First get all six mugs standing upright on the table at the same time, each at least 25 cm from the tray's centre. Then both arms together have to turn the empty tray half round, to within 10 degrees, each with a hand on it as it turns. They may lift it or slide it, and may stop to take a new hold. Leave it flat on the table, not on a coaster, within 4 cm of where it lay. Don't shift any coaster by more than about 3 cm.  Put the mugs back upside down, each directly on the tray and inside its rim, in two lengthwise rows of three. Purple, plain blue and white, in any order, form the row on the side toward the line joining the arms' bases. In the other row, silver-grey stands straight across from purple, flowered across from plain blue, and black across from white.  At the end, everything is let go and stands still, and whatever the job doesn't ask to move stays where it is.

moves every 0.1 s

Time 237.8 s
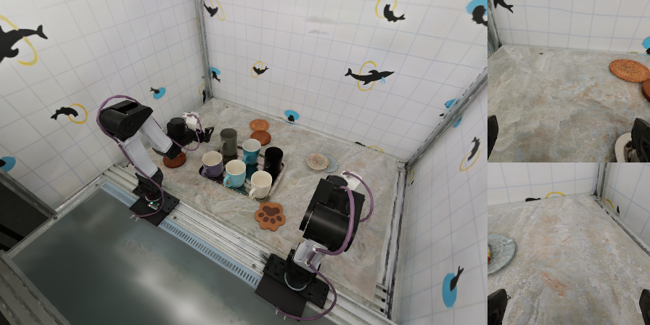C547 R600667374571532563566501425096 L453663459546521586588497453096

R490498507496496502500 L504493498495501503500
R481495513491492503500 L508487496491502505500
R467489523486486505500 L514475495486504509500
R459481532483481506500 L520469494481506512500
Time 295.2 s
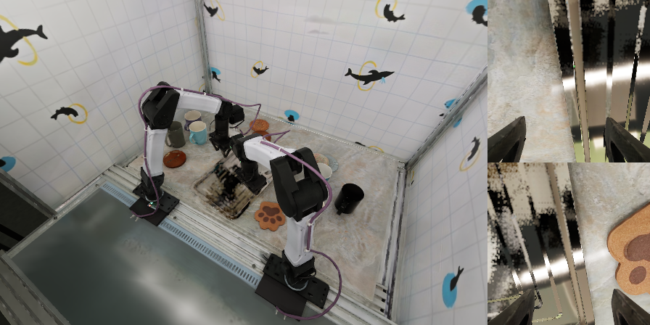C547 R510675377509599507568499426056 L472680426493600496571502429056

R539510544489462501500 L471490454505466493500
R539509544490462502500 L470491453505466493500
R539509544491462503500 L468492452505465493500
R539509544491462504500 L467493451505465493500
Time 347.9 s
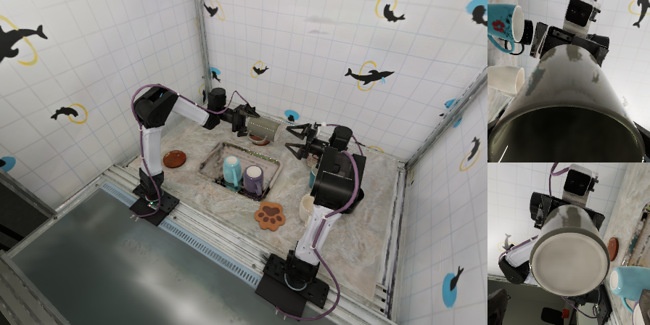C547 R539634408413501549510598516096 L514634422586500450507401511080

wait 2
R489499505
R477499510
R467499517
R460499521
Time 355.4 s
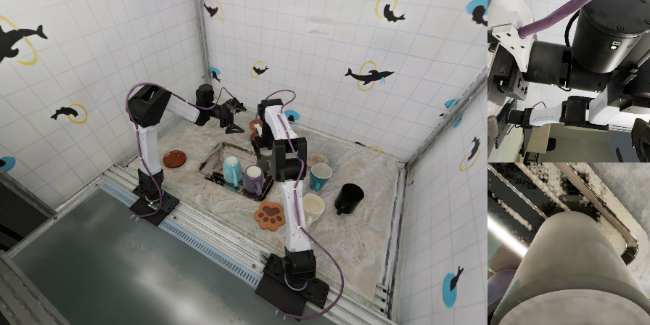C547 R524672417500600501596500527078 L501633428587500451506401511096

R499501495
R499501495
R499501495
R499501495
R499501495
R499501495
R499501495
R499501495
R500501496
R500501496
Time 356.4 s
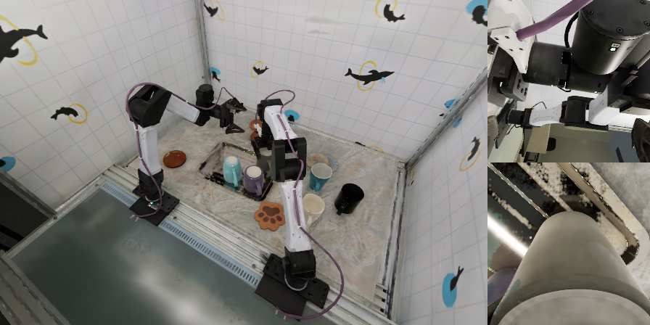C547 R523672417500600501596499528078 L501633428587500451506401511096

R500501497
R500501497
R500501497
R500501497
R500501497
R500500498
R500501498
R500501498
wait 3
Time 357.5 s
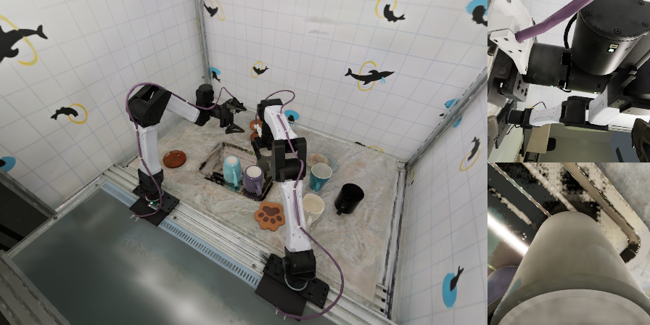C547 R523672416501600500596500528078 L501633428587500451506401511096

R500501500499500500519
R500501500499500500519
R499501502500500500514
R499502508503500500500
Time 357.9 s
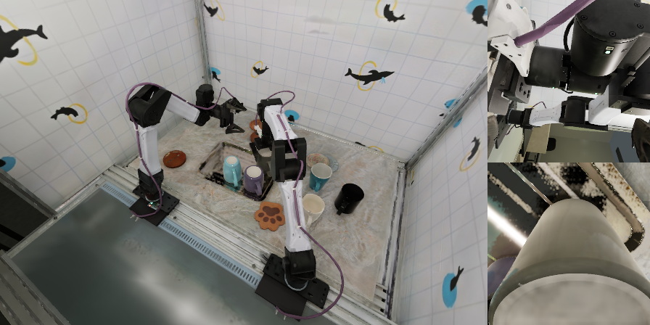C547 R524672414501600496596500528096 L501633428587500451506401511096

R498502509504500500500
R499501509504500500500
R499501509504500500500
R499501508504500500500
R499486508508500501500
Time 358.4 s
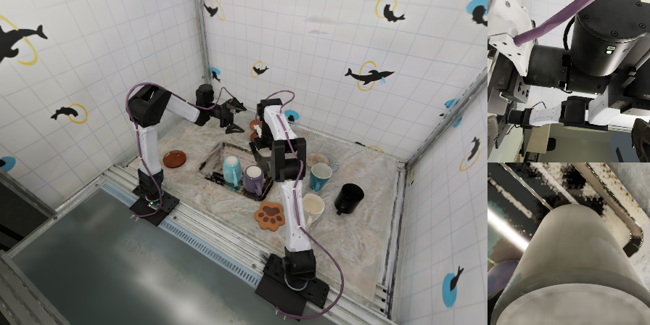C547 R523672415501600498596500528096 L501633428587500451506401511096

R500472505511500501500
R501454502515500502500
R501432502520500503500
R508425492521504503500
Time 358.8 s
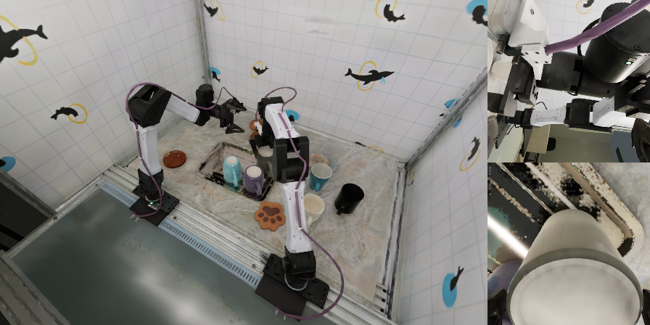C547 R523665416500600507596498528096 L501633428587500451506401511096

R515432479518508502500
R527459458509513501500
R536479449504518501500
R544492445501522501500
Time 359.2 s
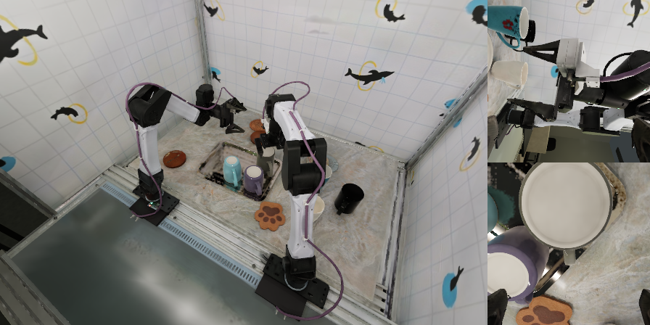C547 R528655403499599511597498522096 L501633428587500451506401511096

R546494446500524500500
R543492446501524500500
R541492444501523500500
R541494440500523500500
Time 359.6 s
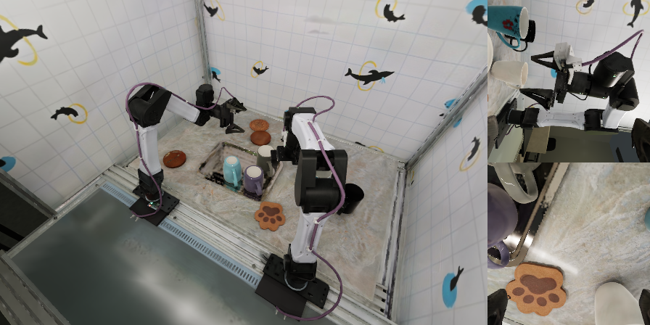C547 R541657385501600506600499501096 L501633428587500451506401511096

R542496439499523500500
R540497439498522500500
R538499438497522501500
R531499445497518501500
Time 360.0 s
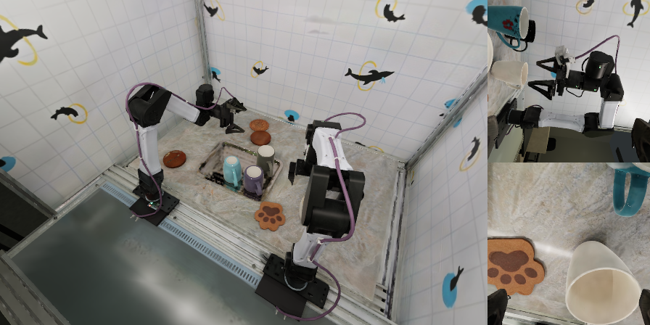C547 R557658365501600501597499476096 L501633428587500451506401511096

R523499451497515501500
R511498466498508501500
R502497476498503501500
R498496483
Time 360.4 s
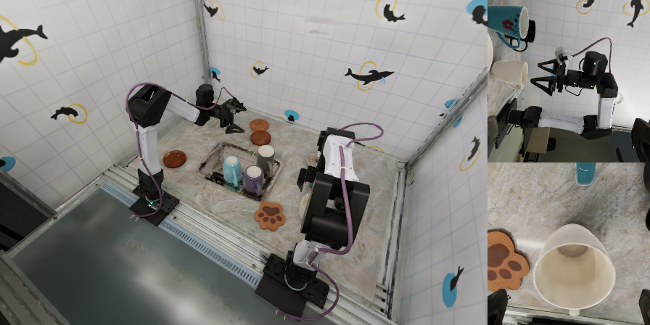C547 R562658359501600500594500466096 L501633428587500451506401511096

R497496485
R497496485
R497496485
R498496487
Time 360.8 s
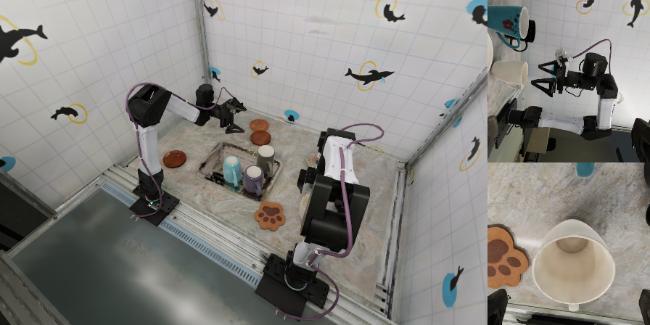C547 R561658357500600500594500467096 L501633428587500451506401511096

R499497491
R499499495
R499501498
hold
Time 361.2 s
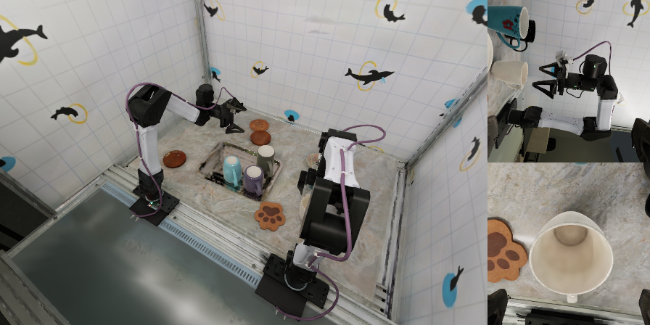C547 R561657355500600499594500466096 L501633428587500451506401511096

hold
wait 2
R500511501
R500522502
R501532504
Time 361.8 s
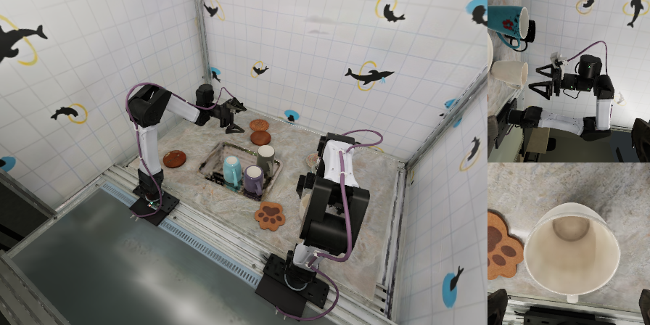C547 R560660352499600495594500466096 L501633428587500451506401511096

R503535510504500498500
R504535515506500497500
R505533517506500497500
R506522518506501497500
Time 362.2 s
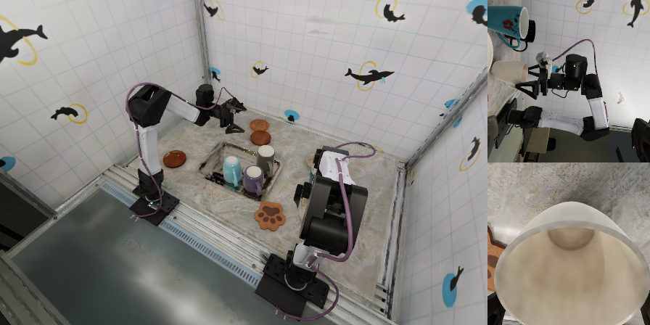C547 R560672351498600495594500466096 L501633428587500451506401511096

R506512518506501497500
R506507516504501498500
R504506512503501499500
R503506510
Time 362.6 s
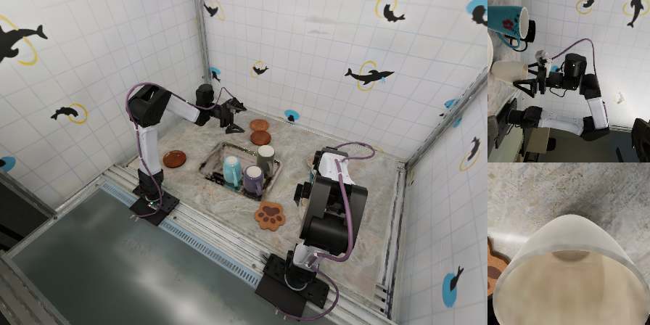C547 R561673353500600498594500466096 L501633428587500451506401511096

R503506509
R502506507
R501503505
R501502503
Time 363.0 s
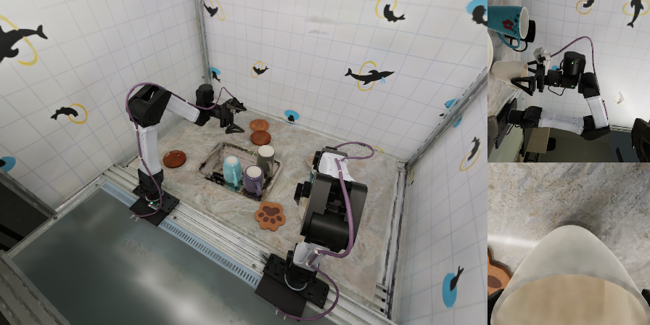C547 R561674355500600499594500466096 L501633428587500451506401511096

R500501501
hold
hold
hold
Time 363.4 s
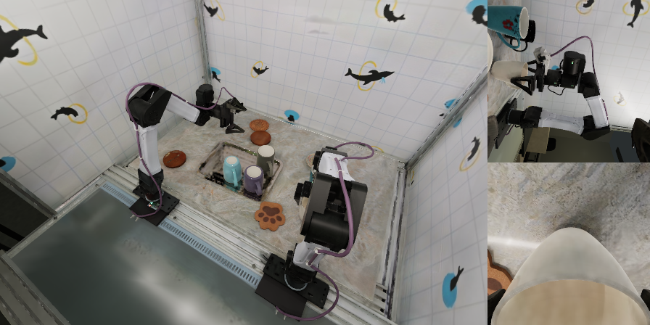C547 R562674355500600500594500466096 L501633428587500451506401511096

R499500499499500500469
R499500499499500500469
R499500499499500500485
R500500499499500500485
R500500499499499500485
hold
R500485499 L503500499502500499500
R500471499 L506500497504500498500
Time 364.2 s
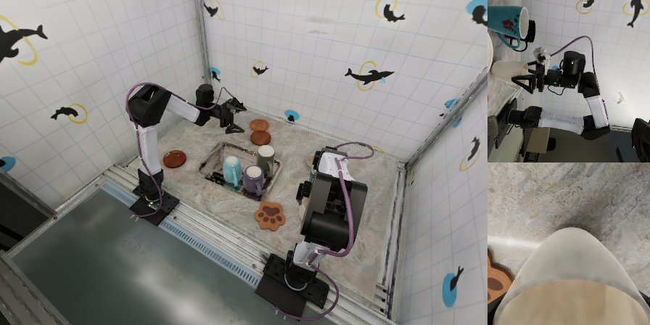C547 R561674355500600499594500465081 L501633429587500451506401511096

R500453499 L509500495506500496500
R500440500 L511501494508500495500
R499435498501500499490 L512501493508500495500
R497435493 L511500495508499495500
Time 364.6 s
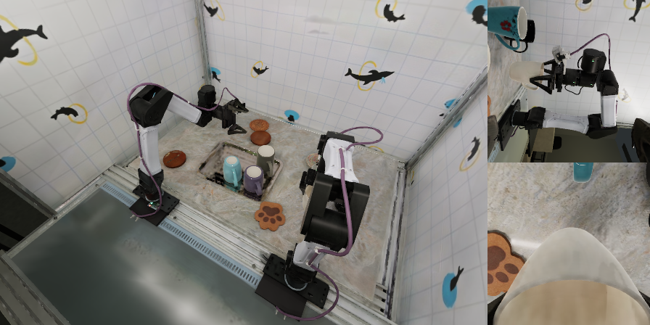C547 R562659358500600501594500465081 L503633427586500449504400506096

R493438496505504503490 L508499498507499496500
R489441501510509506490 L506499500506498497500
R484454510517514511490 L504500501504499498500
R480463518523518515490 L504502500
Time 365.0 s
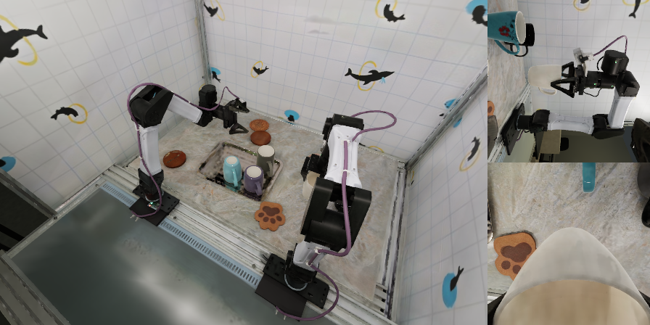C547 R559646361495599509591508459081 L504633427586500449501400501096

R478467525529520518490 L503501499
R480466533534521519490 L503502499
R480467541536519522490 L503502499
R480467548537516525490 L502501500
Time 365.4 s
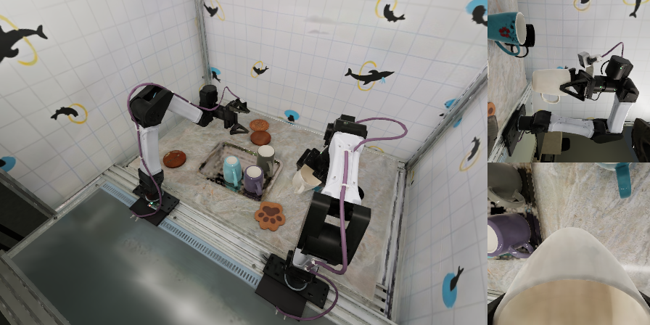C547 R553642366480593531576535445081 L505633426586500450500400501096

R479466554538512528490
R479463557539509529490
R477460559540505530490
R477456561542502531490
